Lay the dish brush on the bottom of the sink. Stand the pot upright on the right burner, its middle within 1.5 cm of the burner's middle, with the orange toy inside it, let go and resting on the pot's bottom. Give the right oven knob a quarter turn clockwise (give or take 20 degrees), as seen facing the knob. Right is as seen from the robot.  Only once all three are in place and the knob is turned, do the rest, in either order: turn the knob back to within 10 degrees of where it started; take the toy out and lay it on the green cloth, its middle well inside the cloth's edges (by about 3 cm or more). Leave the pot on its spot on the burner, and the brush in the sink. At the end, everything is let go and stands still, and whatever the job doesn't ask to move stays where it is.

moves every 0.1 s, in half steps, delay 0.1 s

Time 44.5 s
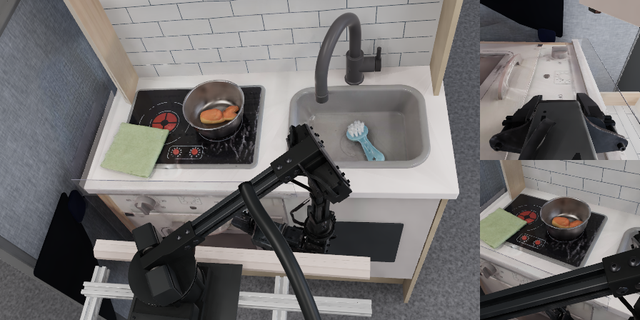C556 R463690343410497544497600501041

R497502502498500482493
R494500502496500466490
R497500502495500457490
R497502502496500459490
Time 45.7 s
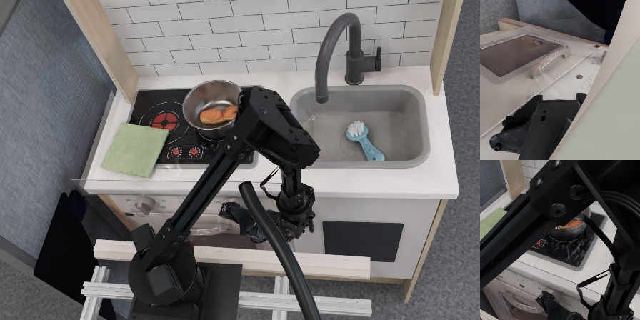C556 R464692343433559544563577493041

R498502501494498460490
R496502501493498461490
R496500501493498461490
R497500499493498461490
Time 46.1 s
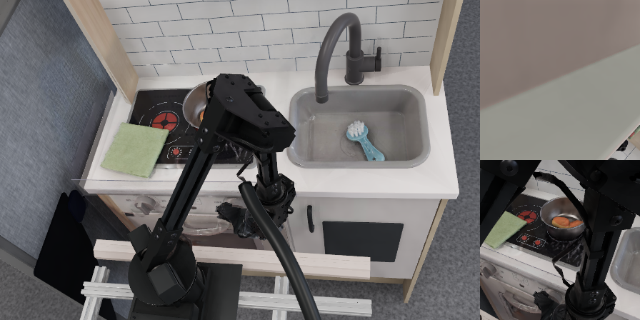C556 R464692343452577543582556491041

R496502501493498461490
R496502501493498461490
R496500501494498463490
R496500501492498464490
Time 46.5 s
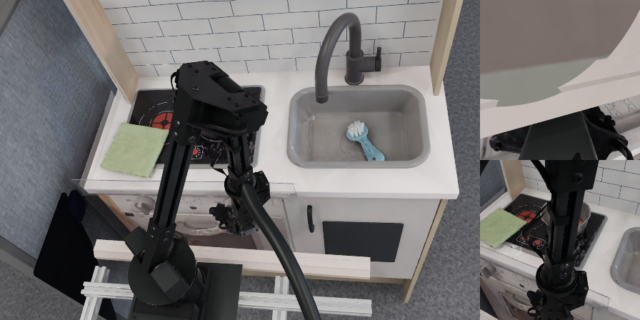C556 R465692343477589540595529489041

R496500501492498464490
R494500502494498463490
R495500503498500480514
R491500504501498494511
